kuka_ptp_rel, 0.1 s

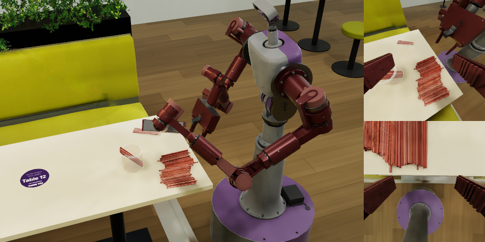R joints 138 -105 -127 -107 -1 125 32, 386 -11 77, 39 6 -92, 14 -99 0, 92. L joints 13 81 -60 -73 -91 103 53, 547 123 238, -25 -75 -62, -95 32 0, 92. Base. Camera 825 1530 1255, -19 -80 -56, -97 23 0

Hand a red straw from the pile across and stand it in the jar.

R: PTP_REL {A1 -0.01, A2 -0.04, A3 0.14, A4 0.90, A5 0.28, A6 0.18, A7 -0.01}
R: GRIP(52.0)
